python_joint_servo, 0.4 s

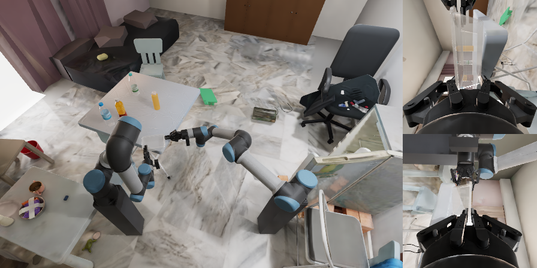R joints -138 -3 38 -212 -31 -95, 418 246 809, -19 98 -3, -4 2 100, 8. L joints -279 -57 146 -88 -21 -90, 335 391 782, 98 20 0, 0 1 -100, 51. Camera -540 0 2066, 62 -1 -79, -1 -100 0
right.servo_j([-2.407, -0.060, 0.668, -3.699, -0.547, -1.654])
right.gripper.move(0.008)
left.servo_j([-4.878, -0.998, 2.544, -1.535, -0.362, -1.576])
left.gripper.move(0.051)

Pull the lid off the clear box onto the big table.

right.servo_j([-2.402, -0.139, 0.777, -3.634, -0.562, -1.827])
right.gripper.move(0.000)
left.servo_j([-4.878, -0.998, 2.543, -1.535, -0.361, -1.577])
left.gripper.move(0.011)
